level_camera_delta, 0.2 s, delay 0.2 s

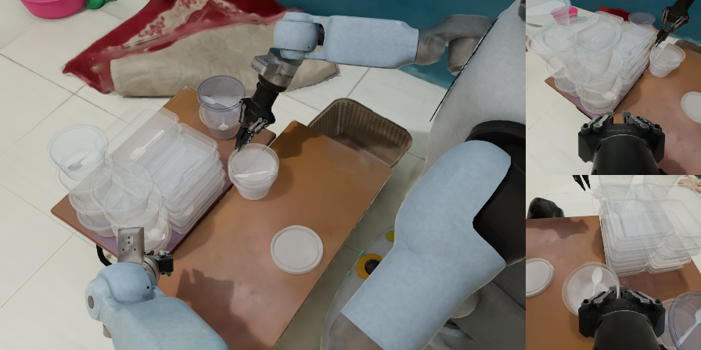R -53 1038 828, -43 82 -38, -71 -6 70, 7. L -206 1006 533, -1 77 64, 100 0 1, 19. Camera 1143, 0 81 59, 100 0 0

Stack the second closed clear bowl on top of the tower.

R494434502500500502495 L500500500500500500499
